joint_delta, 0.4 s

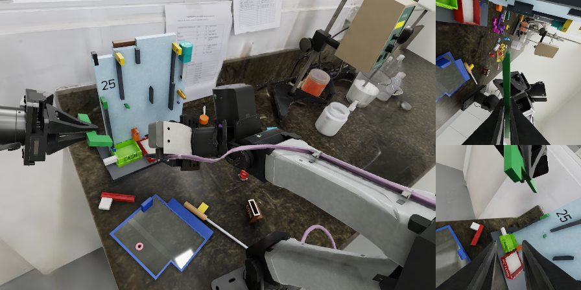R joints 7 61 34 -9 -43 -66, 280 -78 209, 50 76 -42, 79 -20 58, 32. L joints -9 91 69 -43 68 -46, 305 25 253, 2 -94 -34, 32 -32 89, 6. Camera -34 6 597, 54 -41 -74, -41 -89 20

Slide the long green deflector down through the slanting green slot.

R490579444805362528497 L555478504518485337494
